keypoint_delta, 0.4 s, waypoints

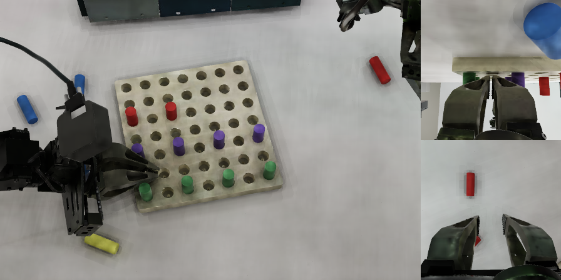R 272 640 372, 18 96 -24, -46 -13 -88, 31. L -77 675 266, 82 56 16, -19 0 98, 2. Camera 702, 0 91 42, 100 0 0

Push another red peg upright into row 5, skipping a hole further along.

R514513504530491502521496496 L498505499496506502498505494
